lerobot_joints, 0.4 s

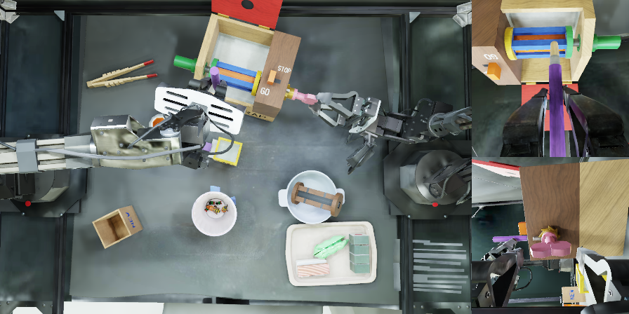R joints -54 12 77 143 90 95, 164 -181 132, 28 96 1, -6 3 -100, 64. L joints 6 6 0 37 69 102, 172 38 244, 59 -22 -78, 29 96 -5, 14. Camera -8 -1 910, 6 0 -100, 1 -100 0
{"right_j1.pos": -54.0, "right_j2.pos": 11.9, "right_j3.pos": 76.8, "right_j4.pos": 143.2, "right_j5.pos": 89.8, "right_j6.pos": 94.8, "right_grip.pos": 99, "left_j1.pos": 6.2, "left_j2.pos": 5.9, "left_j3.pos": 0.2, "left_j4.pos": 37.1, "left_j5.pos": 69.1, "left_j6.pos": 102.0, "left_grip.pos": 21}

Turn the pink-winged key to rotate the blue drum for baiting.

{"right_j1.pos": -63.7, "right_j2.pos": 12.0, "right_j3.pos": 81.2, "right_j4.pos": 133.5, "right_j5.pos": 93.1, "right_j6.pos": 91.7, "right_grip.pos": 100, "left_j1.pos": 2.4, "left_j2.pos": -0.5, "left_j3.pos": 13.7, "left_j4.pos": 40.1, "left_j5.pos": 69.0, "left_j6.pos": 90.7, "left_grip.pos": 0}
